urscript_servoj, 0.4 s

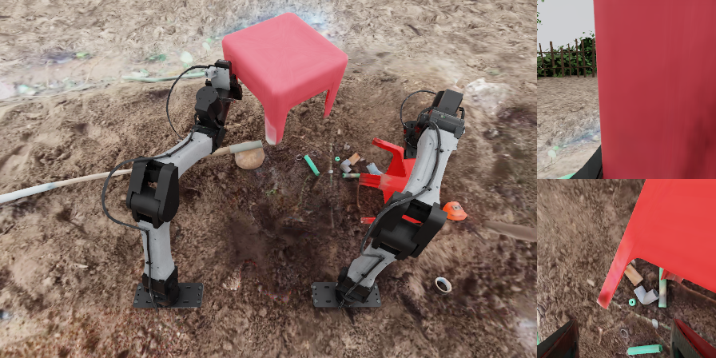R joints -29 97 101 -60 -6 66, 379 -459 648, 53 -19 -83, -84 0 -54, 57. L joints -19 116 90 41 -7 2, 585 79 765, 94 -21 27, -22 -98 -1, 15. Camera -170 -36 1296, 55 0 -84, 0 -100 0
servoj([-0.5102, 1.6894, 1.7633, -1.0544, -0.0968, 1.1443]) # right
rq_move(108) # right
servoj([-0.3371, 2.0189, 1.5771, 0.7212, -0.1152, 0.0379]) # left
rq_move(215) # left

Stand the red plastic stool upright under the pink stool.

servoj([-0.4023, 1.8456, 1.8594, -1.0366, -0.0275, 1.4790]) # right
rq_move(110) # right
rq_move(255) # left
